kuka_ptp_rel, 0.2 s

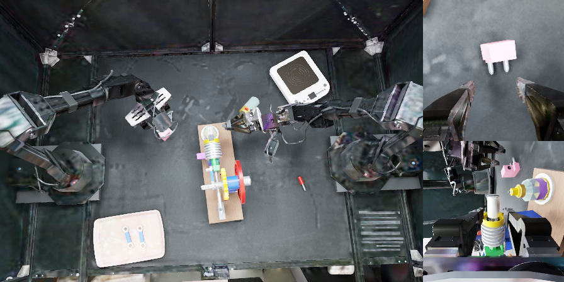R joints -30 8 50 -47 -51 -64, 108 -34 130, -11 96 -26, 2 -26 -96, 27. L joints 39 4 34 -20 53 104, 156 190 59, -21 -16 -96, -63 78 1, 49. Camera -158 24 1053, 23 -1 -97, -4 -100 0

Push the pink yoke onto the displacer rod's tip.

R: GRIP(27.1)
L: PTP_REL {A1 -0.92, A2 -0.12, A3 3.11, A4 -0.81, A5 -4.61, A6 -4.18}
L: GRIP(49.6)
